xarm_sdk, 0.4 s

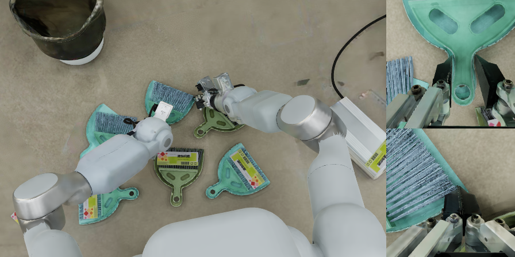R 567 -81 12, 43 38 -82, 31 -91 -26, 0. L 490 56 45, 38 -3 -93, -56 -80 -20, 23. Camera 88 22 1473, 25 -5 -97, -20 -98 0
right.set_servo_cartesian([567.0, -80.7, 12.2, -162.4, -30.6, 9.7])
right.set_gripper_position(0)
left.set_servo_cartesian([489.7, 55.6, 45.0, -167.8, -18.8, -39.0])
left.set_gripper_position(198)

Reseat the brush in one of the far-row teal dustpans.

left.set_servo_cartesian([496.5, 56.1, 48.5, -167.4, -19.3, -38.9])
left.set_gripper_position(0)
